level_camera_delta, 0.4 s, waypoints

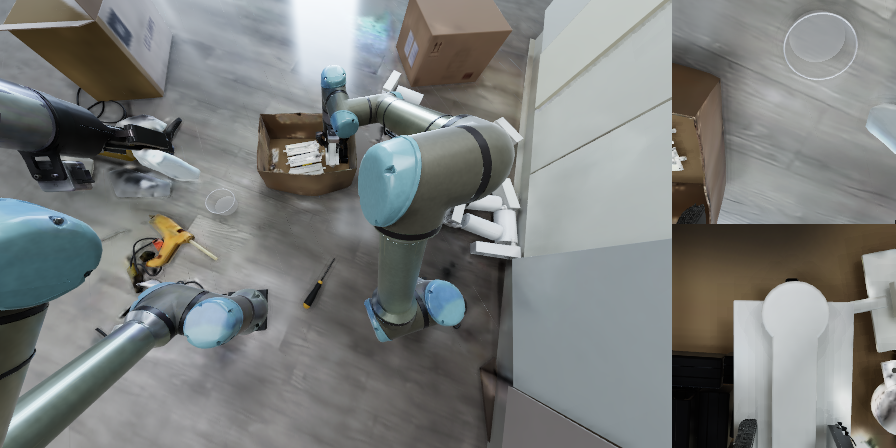R 10 713 569, 0 100 -1, -100 0 -4, 35. L -382 348 268, -5 89 46, -100 -1 -9, 88. Camera 771, 4 96 29, 100 -4 0

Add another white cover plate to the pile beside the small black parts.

R500480500500500500501 L500500500500500500501
